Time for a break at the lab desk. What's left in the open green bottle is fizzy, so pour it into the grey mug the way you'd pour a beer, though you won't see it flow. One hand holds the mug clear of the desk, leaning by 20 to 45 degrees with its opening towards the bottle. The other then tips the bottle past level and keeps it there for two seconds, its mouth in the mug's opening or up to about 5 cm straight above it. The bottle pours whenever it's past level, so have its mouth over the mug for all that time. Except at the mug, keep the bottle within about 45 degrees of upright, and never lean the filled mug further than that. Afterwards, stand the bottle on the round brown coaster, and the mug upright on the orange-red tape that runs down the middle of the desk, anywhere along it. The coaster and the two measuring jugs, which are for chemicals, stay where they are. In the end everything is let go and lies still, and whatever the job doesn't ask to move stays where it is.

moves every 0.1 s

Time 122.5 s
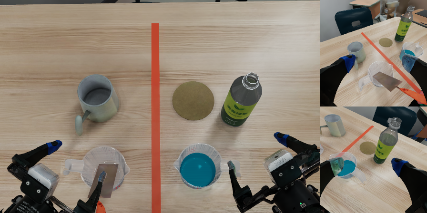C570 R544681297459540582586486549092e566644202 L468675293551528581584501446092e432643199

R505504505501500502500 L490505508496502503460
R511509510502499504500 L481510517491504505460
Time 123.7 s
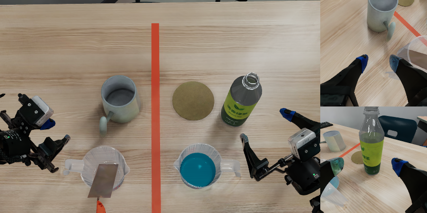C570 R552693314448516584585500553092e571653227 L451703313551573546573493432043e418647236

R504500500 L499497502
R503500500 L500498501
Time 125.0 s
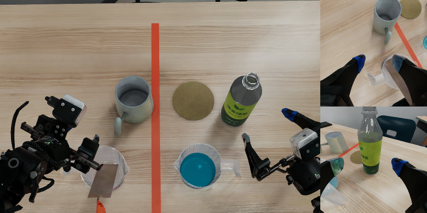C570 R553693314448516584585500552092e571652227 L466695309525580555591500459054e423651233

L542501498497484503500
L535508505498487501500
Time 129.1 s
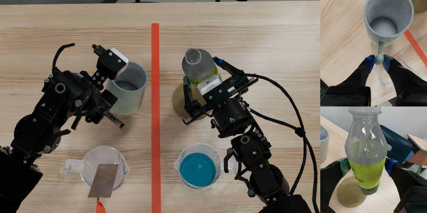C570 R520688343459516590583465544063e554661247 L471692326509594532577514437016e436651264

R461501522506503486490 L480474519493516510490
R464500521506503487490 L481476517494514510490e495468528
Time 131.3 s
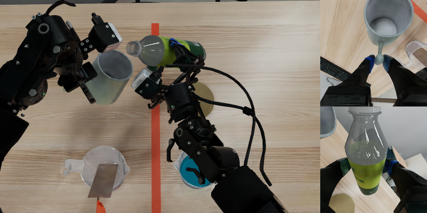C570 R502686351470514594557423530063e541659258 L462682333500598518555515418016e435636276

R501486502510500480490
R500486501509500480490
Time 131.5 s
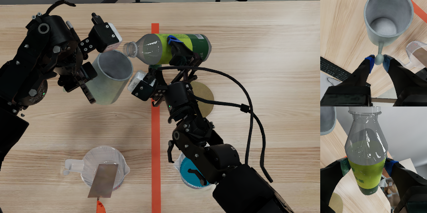C570 R502683351472512595545414524063e543659259 L462682333500598518555515418016e435636276

R499486500509499479490
R498484500510499479490e510494508
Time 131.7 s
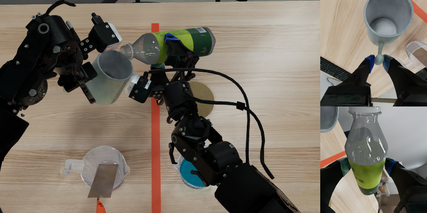C570 R501681351473510596531407518063e544658260 L462682333500598518555515418016e435636276

R498484500510500479490e509494508
R497483500510500479490
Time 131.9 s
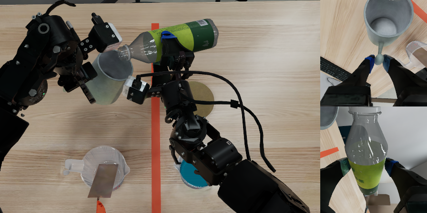C570 R501677351475507597516402511063e546657262 L462682333500598518555515418016e435636276

R497484499509499479490
R497484499509499479490
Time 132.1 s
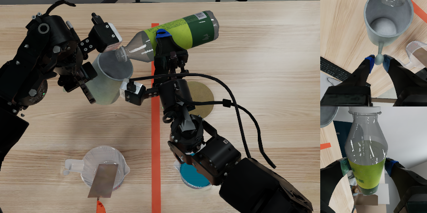C570 R500674351475504597501400504063e547656263 L462682333500598518555515418016e435636276

R497482499509500479490
R496485498507500483490
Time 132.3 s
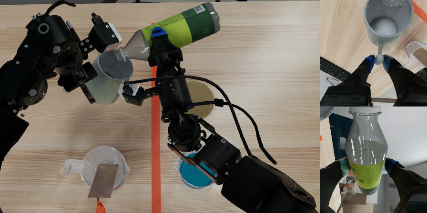C570 R499671350475502597487401498063e548655264 L462682333500598518555515418016e435636276

R496487499506500486490
R499493500504500492490
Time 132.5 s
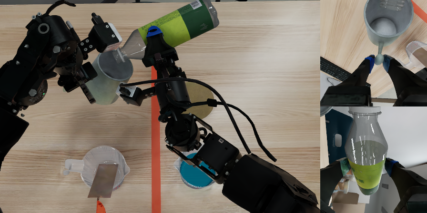C570 R498670350475500597479402495063e548654264 L462682333500598518555515418016e435636276

R500497500
hold
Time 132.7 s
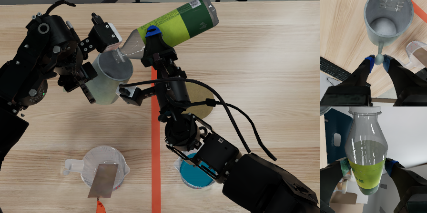C570 R498669350475500597478403494063e548654265 L462682333500598518555515418016e435636276

hold
hold
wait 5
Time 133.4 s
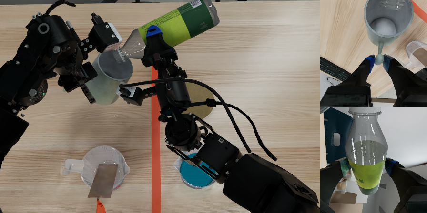C570 R498669350475499597478403494063e548654265 L462682333500598518555515418016e435636276

hold
hold
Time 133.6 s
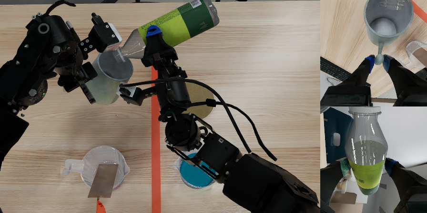C570 R498669350475499597478403494063e548654265 L462682333500598518555515418016e435636276

hold
hold
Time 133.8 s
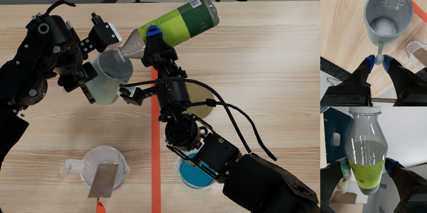C570 R498669350475499597478403494063e548654265 L462682333500598518555515418016e435636276

hold
hold
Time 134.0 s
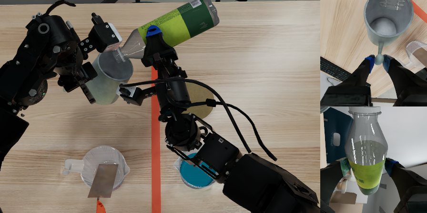C570 R498669350475499597478403494063e548654265 L462682333500598518555515418016e435636276

hold
hold
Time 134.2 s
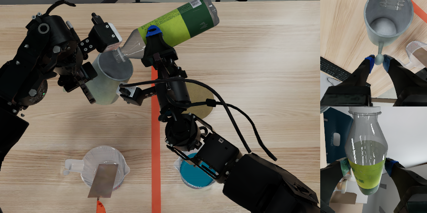C570 R498669350475499597478403494063e548654265 L462682333500598518555515418016e435636276

hold
hold
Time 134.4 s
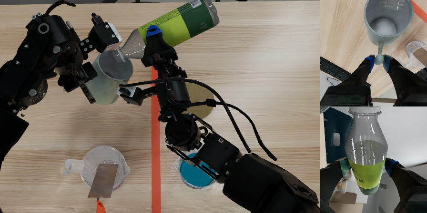C570 R498669350475499597478403494063e548654265 L462682333500598518555515418016e435636276

hold
hold
